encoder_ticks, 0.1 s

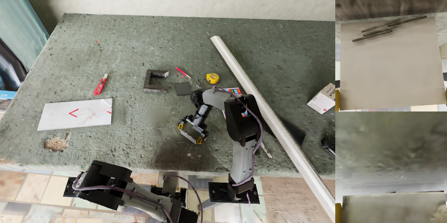R joints 22 119 80 -71 -28 55, 247 -125 30, -46 33 -82, -61 -79 3, 90. L joints -105 119 70 -50 -35 -104, 8 -28 -6, 58 -3 -81, -6 -100 -1, 90. Camera -125 -12 835, 53 0 -84, 3 -100 2
2298,3402,2953,1242,1724,2676,90,855,3401,2849,1480,1650,863,90

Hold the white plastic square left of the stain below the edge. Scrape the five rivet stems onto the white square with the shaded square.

2299,3410,2949,1255,1724,2676,75,855,3401,2850,1475,1637,864,76
